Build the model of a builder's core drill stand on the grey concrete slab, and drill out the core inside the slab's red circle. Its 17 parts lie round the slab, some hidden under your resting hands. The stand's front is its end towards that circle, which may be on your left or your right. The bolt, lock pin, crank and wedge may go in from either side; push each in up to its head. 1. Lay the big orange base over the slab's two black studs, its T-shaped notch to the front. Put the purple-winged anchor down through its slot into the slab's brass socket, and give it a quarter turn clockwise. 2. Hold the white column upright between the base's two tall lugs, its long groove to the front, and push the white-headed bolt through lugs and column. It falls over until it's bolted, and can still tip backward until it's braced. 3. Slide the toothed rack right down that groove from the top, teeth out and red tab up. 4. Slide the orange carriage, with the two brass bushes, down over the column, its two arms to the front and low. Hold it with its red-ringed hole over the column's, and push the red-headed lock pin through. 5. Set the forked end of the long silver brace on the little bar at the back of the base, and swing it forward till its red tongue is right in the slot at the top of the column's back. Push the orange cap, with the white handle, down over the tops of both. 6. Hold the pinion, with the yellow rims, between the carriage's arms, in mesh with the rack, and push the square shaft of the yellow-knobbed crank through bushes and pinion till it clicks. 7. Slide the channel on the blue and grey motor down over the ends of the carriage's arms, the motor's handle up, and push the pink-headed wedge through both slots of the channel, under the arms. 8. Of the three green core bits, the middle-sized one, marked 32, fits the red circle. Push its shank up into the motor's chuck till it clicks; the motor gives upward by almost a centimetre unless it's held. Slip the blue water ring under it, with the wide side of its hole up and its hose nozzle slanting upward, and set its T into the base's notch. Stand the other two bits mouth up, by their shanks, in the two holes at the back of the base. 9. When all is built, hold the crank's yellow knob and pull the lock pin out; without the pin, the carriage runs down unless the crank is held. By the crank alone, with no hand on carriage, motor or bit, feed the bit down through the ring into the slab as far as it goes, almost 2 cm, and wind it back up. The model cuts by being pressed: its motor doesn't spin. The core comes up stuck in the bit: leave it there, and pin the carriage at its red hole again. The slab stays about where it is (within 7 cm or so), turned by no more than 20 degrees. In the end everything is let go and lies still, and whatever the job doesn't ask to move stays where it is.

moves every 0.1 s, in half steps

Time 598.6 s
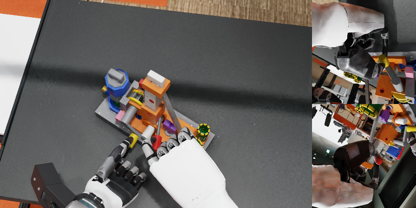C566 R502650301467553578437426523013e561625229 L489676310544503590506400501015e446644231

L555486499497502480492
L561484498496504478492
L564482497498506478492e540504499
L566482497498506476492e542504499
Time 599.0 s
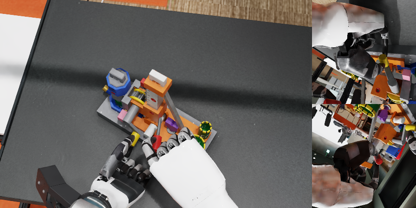C566 R502650301467553578437426523013e561625229 L491676311537504593499400505015e450644231

Re500500500 L562480496501510482492e527502504
L562480496501512484492
Re500500500 L562480494502514486492e510502511
L566480493501510482492
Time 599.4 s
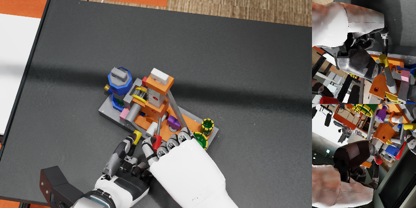C566 R502650301467553578437426523013e561625229 L491677311535504594495400506015e452645231

L565478491501512484492
Re500500500 L563478492504514485492e508500511
L567478491501514484492
Re500500500 L567480491501514484492e507500515
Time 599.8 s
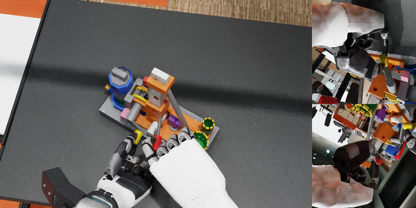C566 R502650301467553578437426523013e561625229 L492677312532503595493400506015e453645231

Re500500500 L567478491502516486492e505500515
L571478490501516484492
Re500500500 L569478489501516484492e510500511
L567478489503516483492
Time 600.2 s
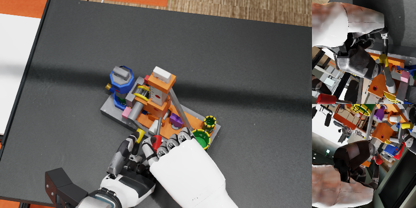C566 R502650301467553578437426523013e561625229 L493677312530503595490401507015e453645232

L565478489504518487492
L565478489504518487492
L565478487502518489492
L565478487502520489492
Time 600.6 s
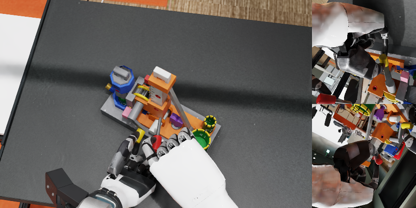C566 R502650301467553578437426523013e561625229 L493677312530503595489401506015e453645233

L565478487504520489492
L565478487504520489492
L563478488504520487492
L565478487502520489492
L565478487502520489492
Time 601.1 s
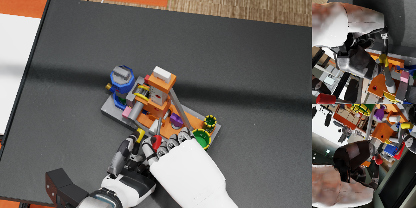C566 R502650301467553578437426523013e561625229 L493677312530503595489401506015e453645233

L563478488502520489492
L565478487504520489492
L565478487504520489492
L563478488504520489492
L500500500500500500492
hold
L496498499
L499498496
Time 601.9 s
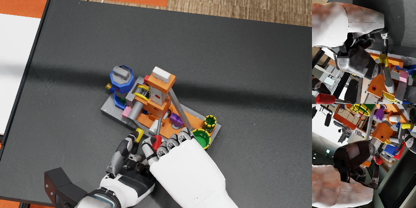C566 R502650301467553578437426523013e561625229 L492677312530503595490401506015e452645233

L507496495
L507496495
L507498495
L508498497
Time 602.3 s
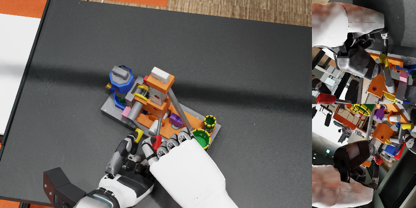C566 R502650301467553578437426523013e561625229 L492677312531503595490401506015e452645232

L508498497
L508498497
L506498497
L504498497
